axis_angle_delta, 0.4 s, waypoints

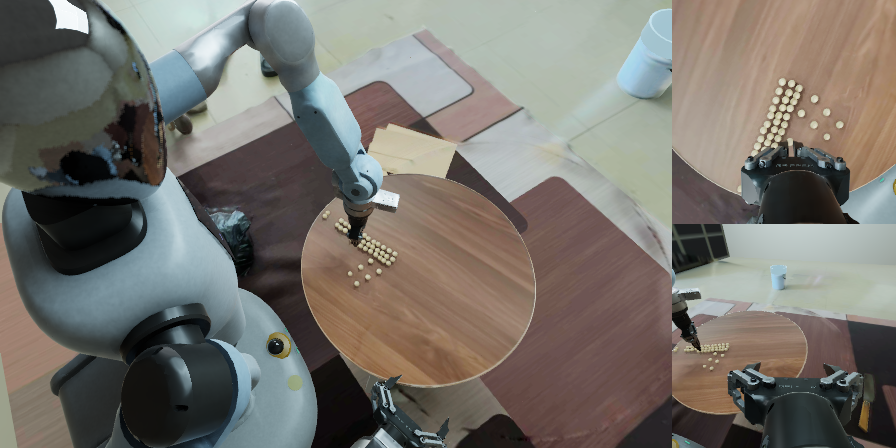R 307 -323 266, 79 23 -57, 27 -96 -1, 104. L 438 103 45, 0 0 -100, -71 -70 0, 10. Camera 83 -387 1152, 26 44 -86, 86 -51 0

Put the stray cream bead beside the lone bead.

left position: 1.2 -7.5 0.0; rotation: -0.02 0.02 1.00 7.0; gripper: 0.3
